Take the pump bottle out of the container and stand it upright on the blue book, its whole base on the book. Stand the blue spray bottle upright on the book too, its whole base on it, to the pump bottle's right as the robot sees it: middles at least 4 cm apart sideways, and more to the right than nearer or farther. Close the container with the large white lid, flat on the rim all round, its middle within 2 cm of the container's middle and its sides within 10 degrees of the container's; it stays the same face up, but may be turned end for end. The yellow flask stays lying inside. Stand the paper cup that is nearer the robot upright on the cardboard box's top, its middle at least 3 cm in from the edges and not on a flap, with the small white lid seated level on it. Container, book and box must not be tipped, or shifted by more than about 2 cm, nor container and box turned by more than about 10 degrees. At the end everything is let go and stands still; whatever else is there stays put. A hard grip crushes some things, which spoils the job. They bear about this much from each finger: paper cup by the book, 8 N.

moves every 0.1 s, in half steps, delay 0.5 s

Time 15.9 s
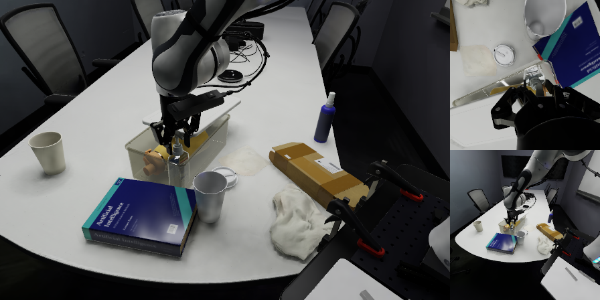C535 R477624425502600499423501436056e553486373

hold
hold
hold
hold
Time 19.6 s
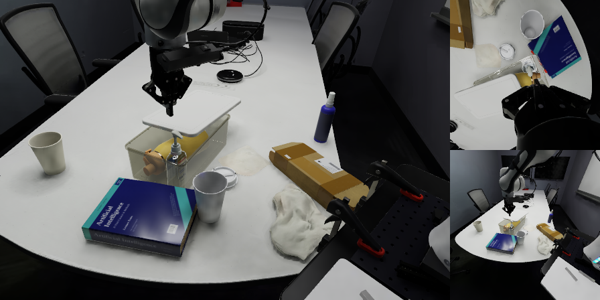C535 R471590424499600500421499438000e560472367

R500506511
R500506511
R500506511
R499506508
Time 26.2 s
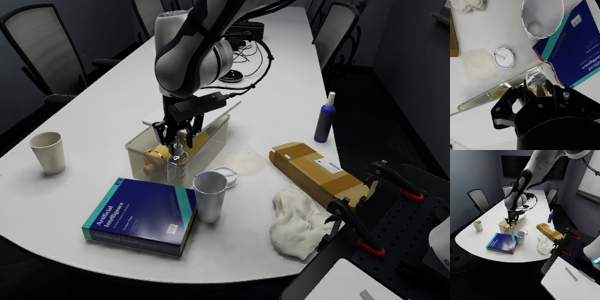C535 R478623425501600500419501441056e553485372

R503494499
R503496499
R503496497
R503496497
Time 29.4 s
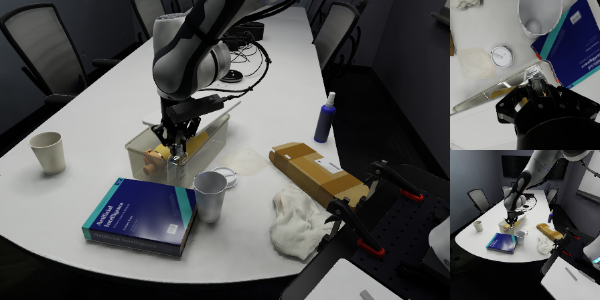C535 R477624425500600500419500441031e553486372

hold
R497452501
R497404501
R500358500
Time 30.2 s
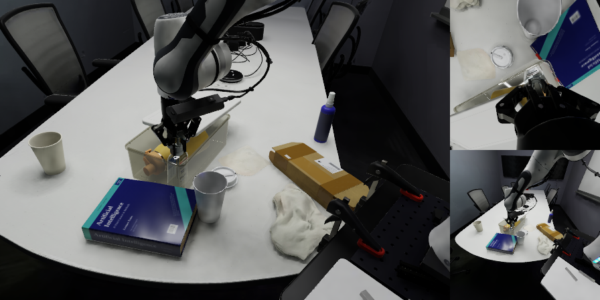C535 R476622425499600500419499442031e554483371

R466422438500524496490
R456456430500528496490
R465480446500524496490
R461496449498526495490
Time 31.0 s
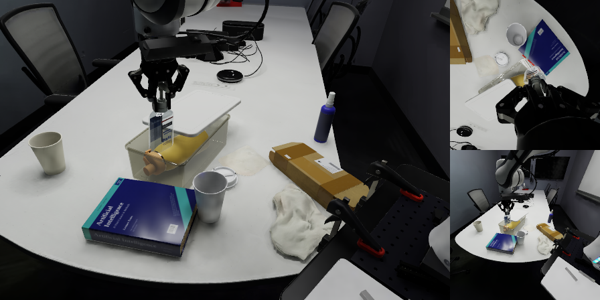C535 R467587414498600501411498454031e561467360

R441524463500528496490
R434530458500532496490
R431544455501532496490
R430554454501532496490
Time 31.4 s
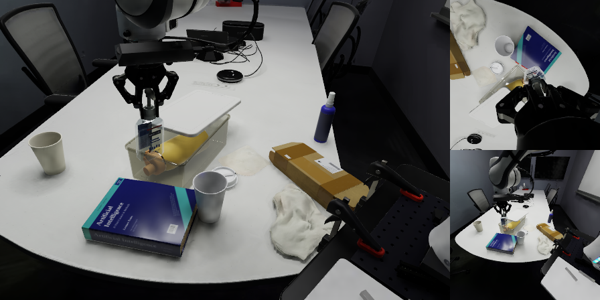C535 R462587404498600500406498467031e559467357

R431562457501532496490
R441552474501524496490
R446558480501522498490
R450560485501522498490
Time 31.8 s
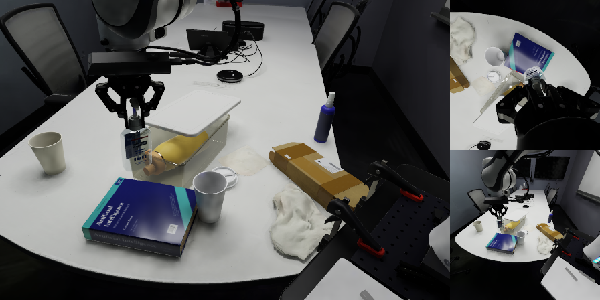C535 R455590396498600500402498482031e554471354

R451562488503520499490
R452558491503518499490
R457548495503512499490
R463542503502508501490
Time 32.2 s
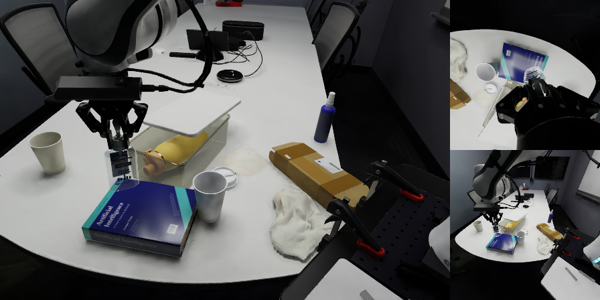C535 R449598387499600499400499496031e548477351

R470536510
R475534514
R477530515
R478530513
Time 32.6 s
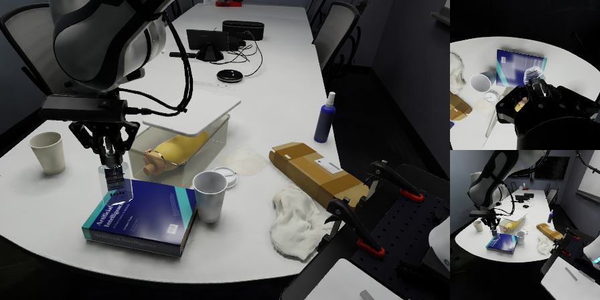C535 R445605384500600499400500506031e545482350

R479528511
R481528512
R481526512
R481520512
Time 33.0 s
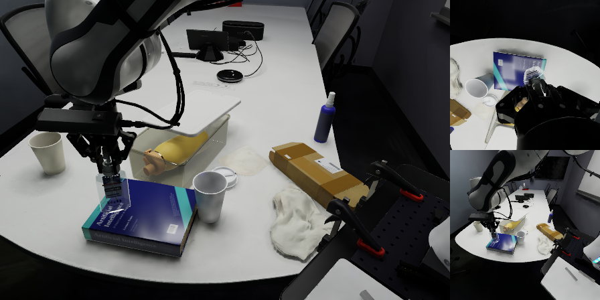C535 R444610383500600499400500508031e543486349

R481514512
R481510512
R481508512
R481508512
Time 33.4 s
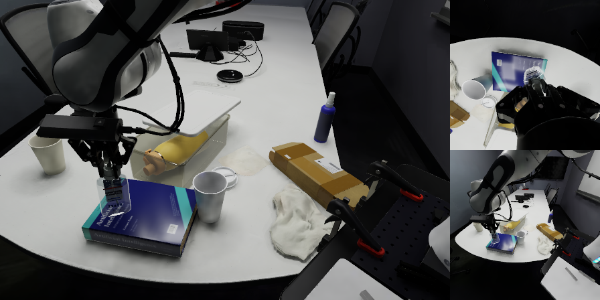C535 R444612383500600499400500508031e542488349

R481508512
R484508509
R489506507
R495504502
hold
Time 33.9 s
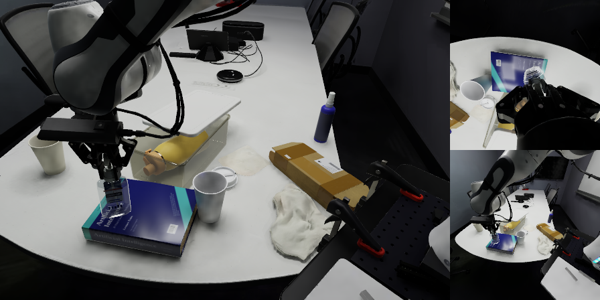C535 R444613384500600499400500508031e541489350

R503504499
R503504499
R504504500
R504502500
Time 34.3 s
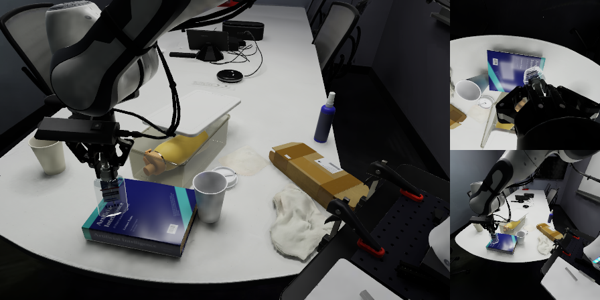C535 R441614385499600500400499508031e540490350

R504502500
R504502500
R504502500
R504502500
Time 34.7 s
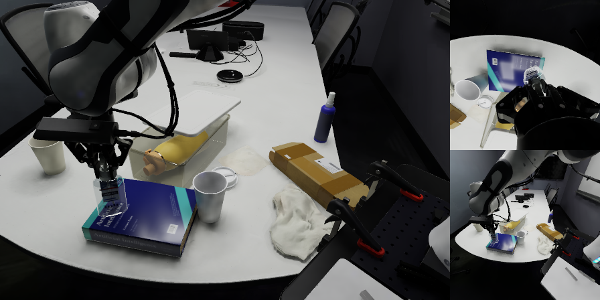C535 R441614385499600500400499508031e540491350

R504502500
R504502500
R504502500
R504502500
R504502500
R503502499
R503502499
R503502499500498500519
R503502499500498500519
R503502499500498500519
R500498500500500500512
R498494499
R498492499
R498492499
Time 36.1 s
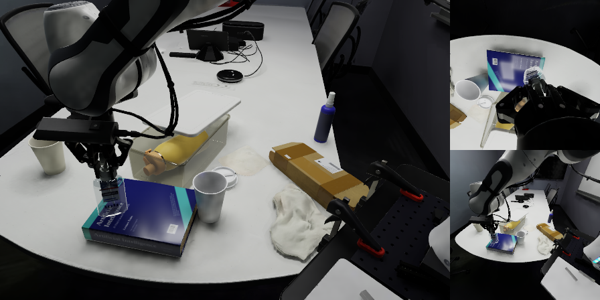C535 R442614385500600500400500508038e540491350

R498492499
R498492499
R498492499
R498492499
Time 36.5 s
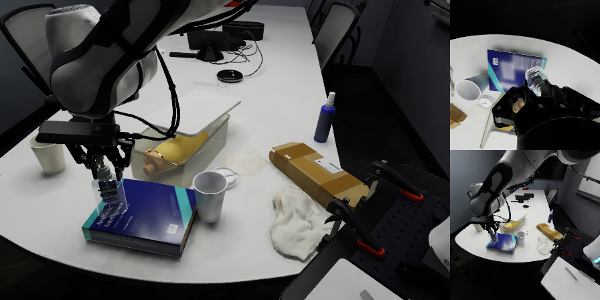C535 R442615385500600500400500507050e540491350

R498492499
R498446499
R500400500
R517372523500504500500
R538362546499506497500
R555390563500510496500
R565424571498510495500
R564452573497510497500
R552476554497506497500
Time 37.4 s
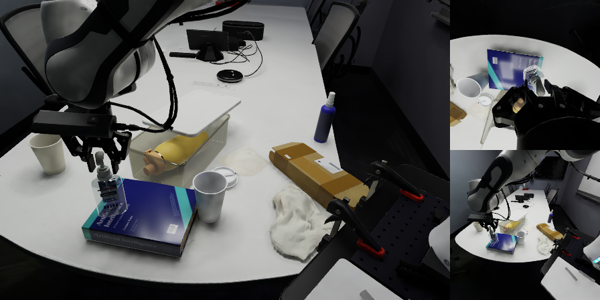C535 R440605386498600501400498507050e542487350

R553482552497506497500
R556480551497508497500
R560474557496508499500
R551476545496506499500
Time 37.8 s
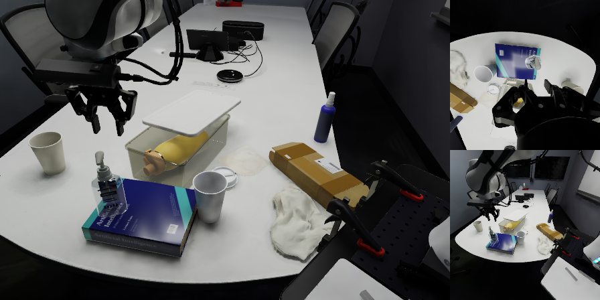C535 R445590396499600502401498513050e547478350

R558478545496506499506
R566482546496508499506
R573484551496508499500
R562486540496506499500
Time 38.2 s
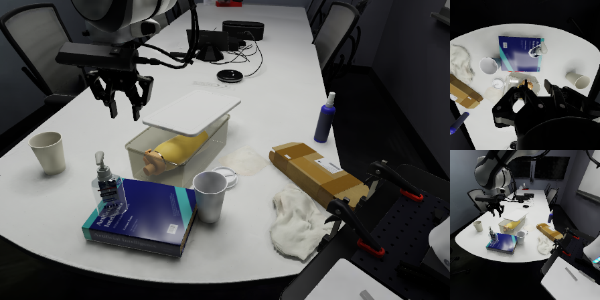C535 R453586407499600502402499518050e551474353

R564488541496506499500
R568490541496506500500
R577492546497506501500
R563496537
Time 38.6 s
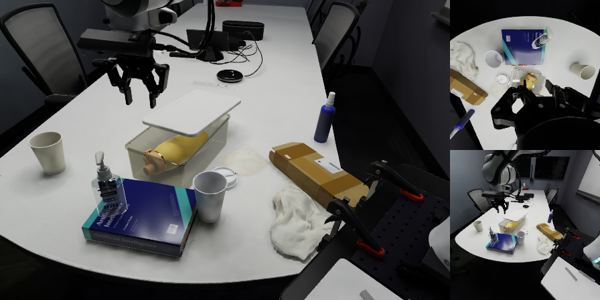C535 R461583415500600502403499523056e555471356

R564496539499504502500
R567498538499506502500
R574498543499508502500
R561500536
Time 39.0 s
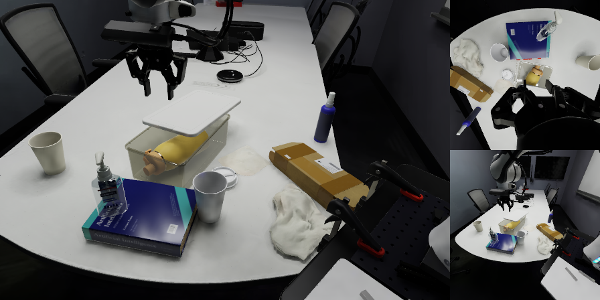C535 R470581423501600501404500527056e559468357

R562498538499504504500
R566498542500506504500
R572498546501506503500
R559500537
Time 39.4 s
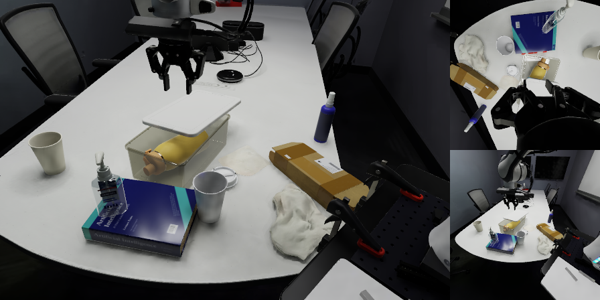C535 R481581429501600501405501531056e563464359

R561498538501504503500
R562498540501506503500
R570498546501508503500
R558498539500506504500
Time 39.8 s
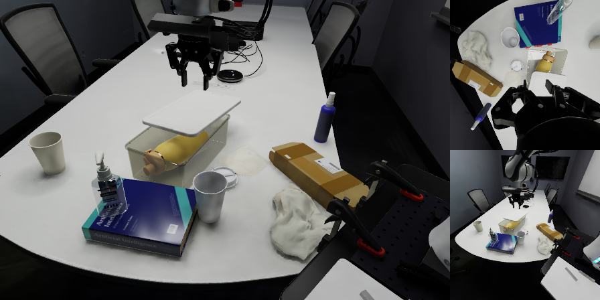C535 R491580436501600500406501535056e567462361

R562498540500504504500
R563498543501504503500
R570498548501506503500
R556500538
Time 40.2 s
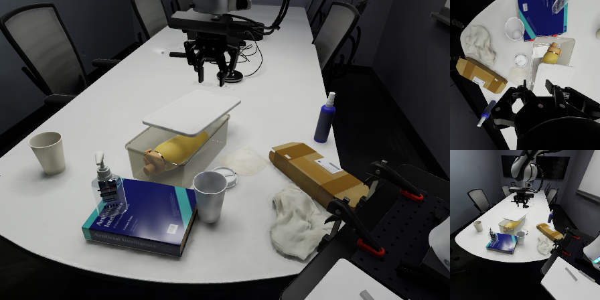C535 R500580442502600500408501538056e570461362

R559500541501506503500
R560500544501506503500
R569498549501506503500
R555498542
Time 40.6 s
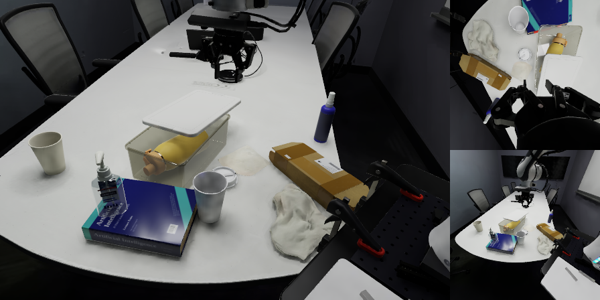C535 R511580449501600500410501543056e573459364

R558498543501504503500
R560498544501506503500
R569498549501506503500
R557500543
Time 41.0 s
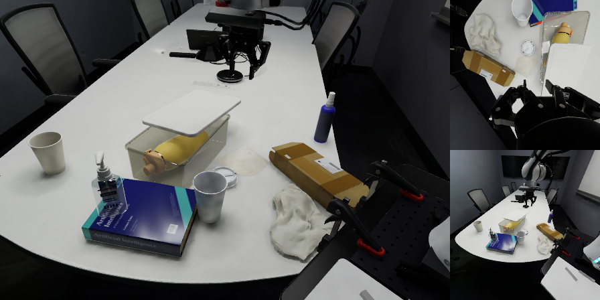C535 R521580456501600500412501547056e576458366

R558500543501504503500
R562500547502506501500
R568500551502506501500
R554500544
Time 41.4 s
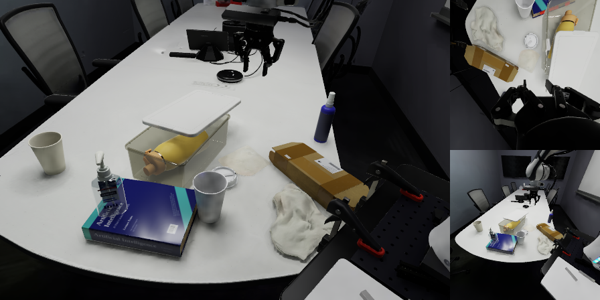C535 R531579462501600500414501551056e578458368

R557502547502506501500
R560504550502506501500
R568504558502506501500
R555506553
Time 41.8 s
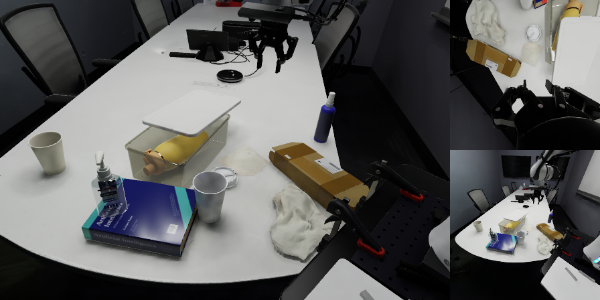C535 R542579468501600500416501554056e581458370

R559510554500504500500
R562516556500506500500
R573522557501508498500
R558522550
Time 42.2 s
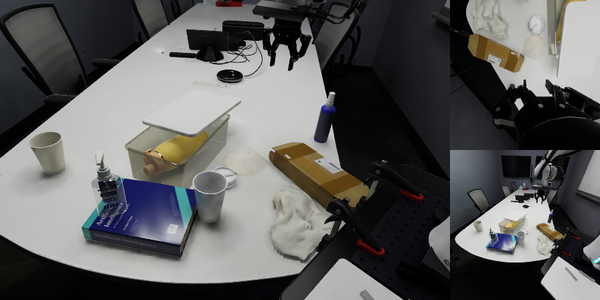C535 R552579474500600500419500558056e583458372

R563526547501504498500
R566528546501506498500
R575532550501506498500
R562528545
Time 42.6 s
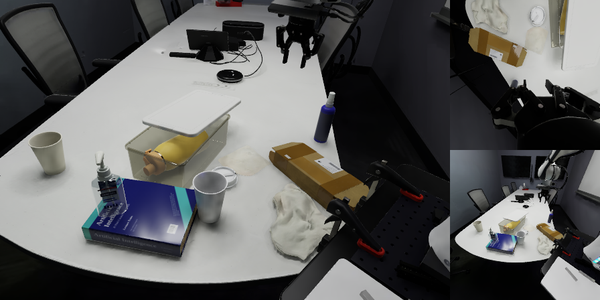C535 R562579479499600500421499562056e586459375

R565534544503504499500
R568538541503506499500
R574542541503506499500
R565538537
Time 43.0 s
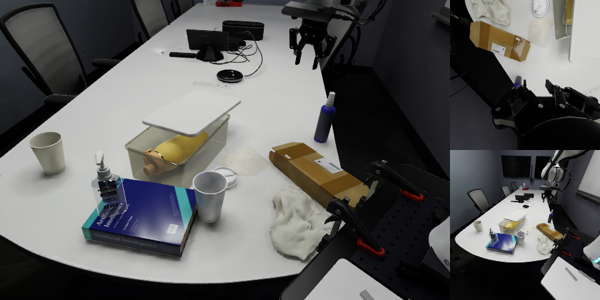C535 R573581483499600500424500565056e588460378

R558538533501504496500
R548534531
R540532530503502497500
R534530528
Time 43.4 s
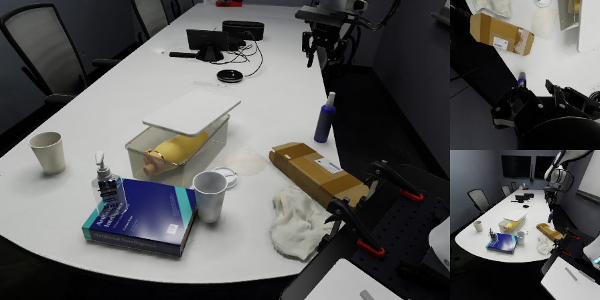C535 R584585486499600500427499569056e590462381

R531528526503500499500
R527524525
R523522524503500499500
R521520525
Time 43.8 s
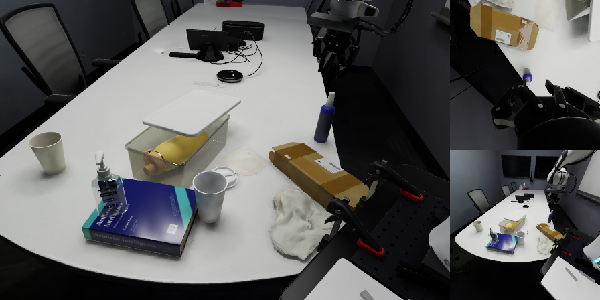C535 R593588487499600499429500571056e591464384

R521520525
R521522525501500498500
R517520523
R511518523
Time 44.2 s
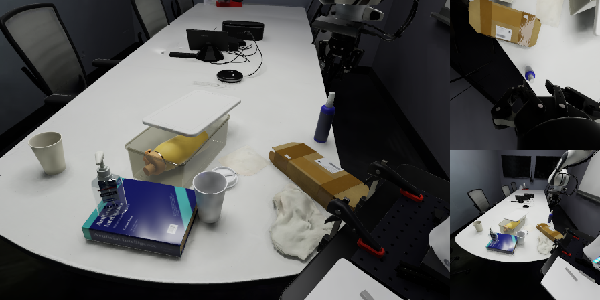C535 R597590488499600500431500572056e592465385

R507516522
R503514520
R503514520
R502512518
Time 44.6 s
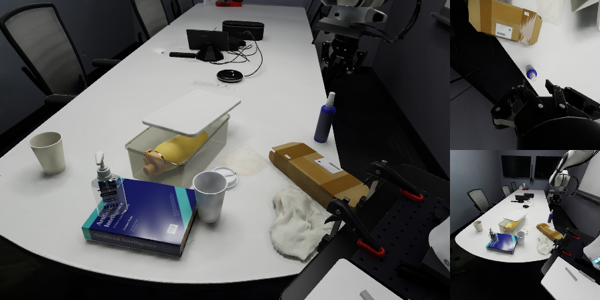C535 R599591488499600500432500573056e592465386

R501510513
R497506507
R497502503
hold
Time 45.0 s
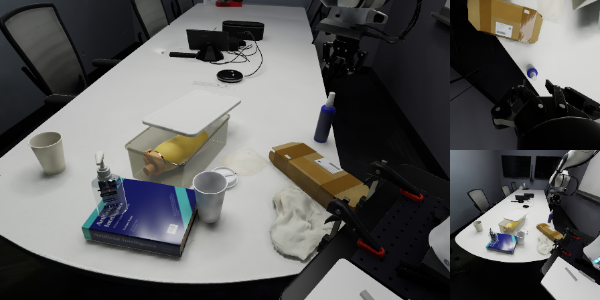C535 R600592489500600500431500573056e592466387

R498496499
R499496497
R499498497
R500498496
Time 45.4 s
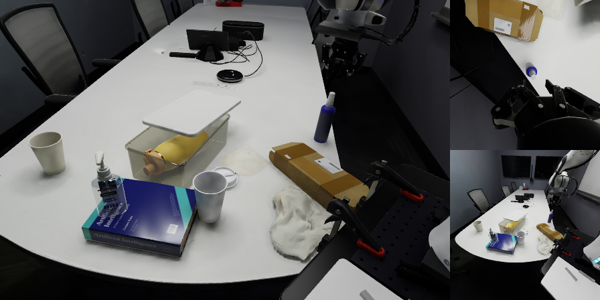C535 R600594491500600500431500572056e592468388

R500498496
R500498496
R500498496
R500498496
R500498496
R500498496
R500498496
R500498496
R500498496
R500498496
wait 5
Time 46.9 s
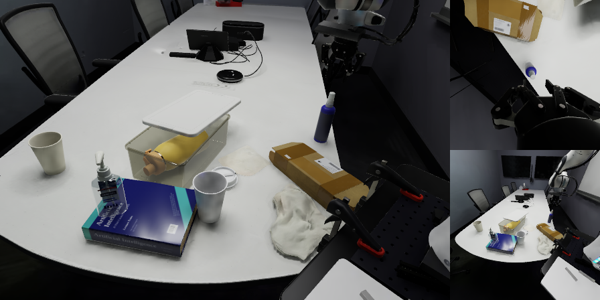C535 R600594491500600500431500572056e592468388

hold
R503530503
R504560506
R506582507
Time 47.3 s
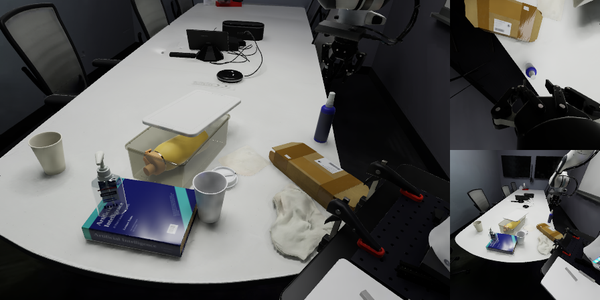C535 R600593490500600500431500572056e592468388

R509578510
R508576512
R505566515
R503556516
R502550518
R503544520
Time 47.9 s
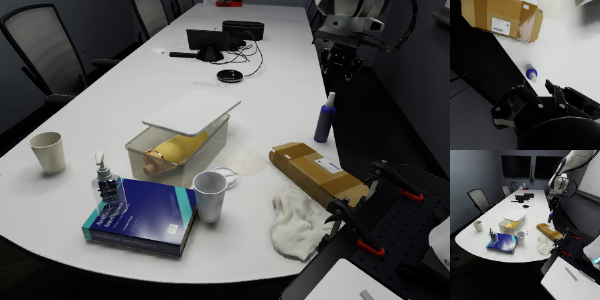C535 R600600490499600500431499572056e592470390

R503538520
R502536522
R503534520
R501534520
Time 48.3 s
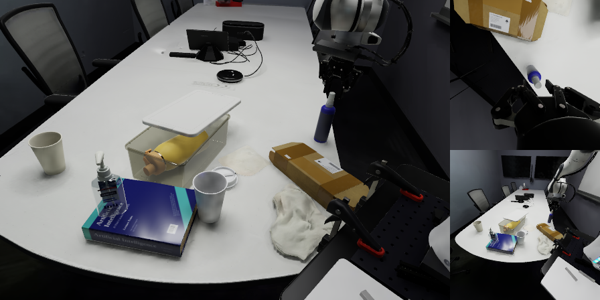C535 R600608489500600500431500572056e591474393

R501534520
R501528520
R501522520
R501516520
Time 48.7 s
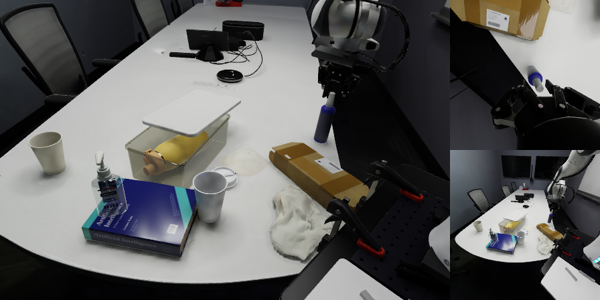C535 R601612489500600500431500573056e591476395

R502514518
R503514516
R503512510
R500506504
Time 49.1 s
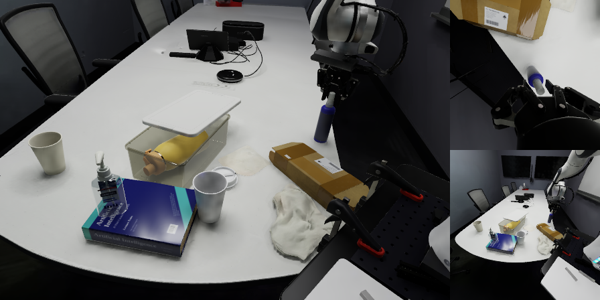C535 R601614489500600500431500572056e591478396

hold
R499496497
R500494496
R500496496
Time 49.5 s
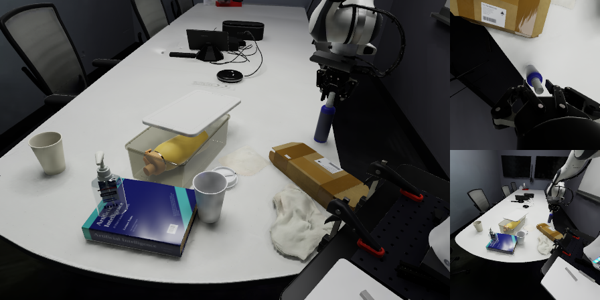C535 R601616491500600500431500572056e591479397

R500496494
R500496494
R500496496
R500496496
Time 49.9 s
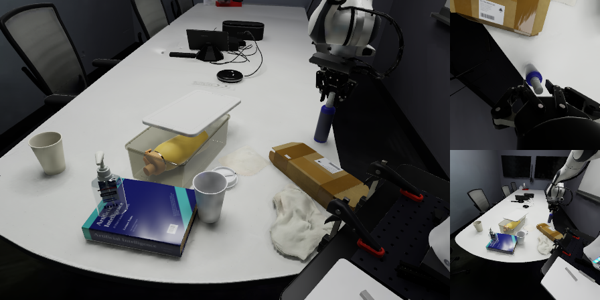C535 R601616492500600500431500572056e590481398

R500496496
R499494497
R501494498
R501496498
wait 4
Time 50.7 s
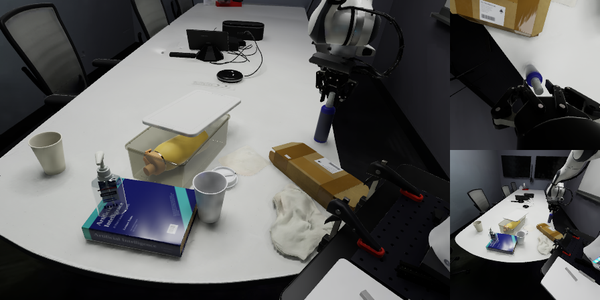C535 R601616492500600500431500572056e591480398

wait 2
R501500496500500500460
R501500498500500500460
R501500498500500500460
R500498500502500501460
R500498500502500501468
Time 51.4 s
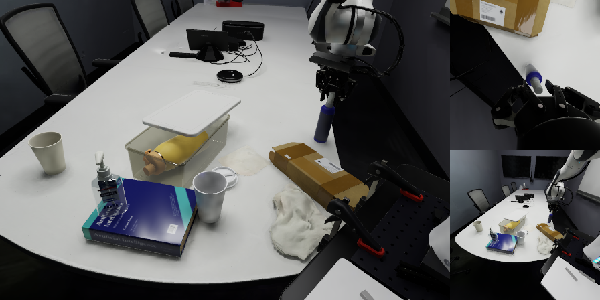C535 R601616492500600500431500572056e591480397

R500498500502500501475
R500498500503500499475
R499498502503500499475
hold
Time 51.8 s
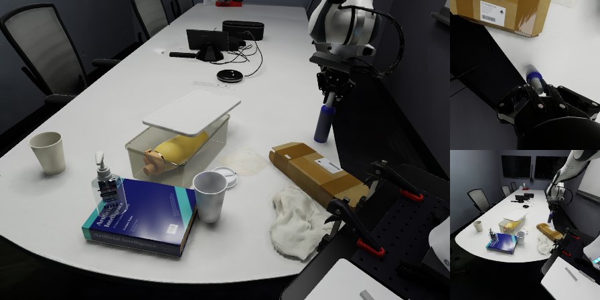C535 R601616491500600500431500572025e591480397

R499498504
R499498504
R497498503
R486454497
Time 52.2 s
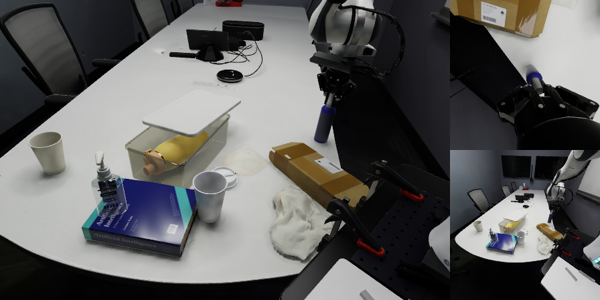C535 R601616491500600499431500572025e591480397

R474410488500502500490
R457400473498506499490
R442406455496512499490
R434424441494514498490
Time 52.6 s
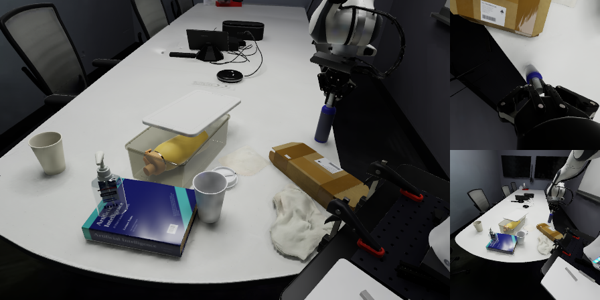C535 R601616491500600501431500572025e591479396

R452452446493512495490
R456462447493512495490
R457462450494514493490
R451458448494516493490
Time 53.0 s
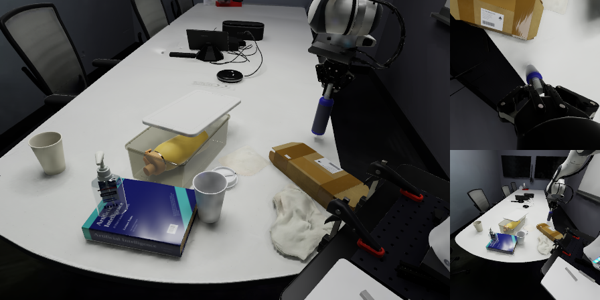C535 R595605491498600503432496573025e589474392

R460462457494514493490
R455458455496512494490
R453454455496514494490
R448450451496514494490
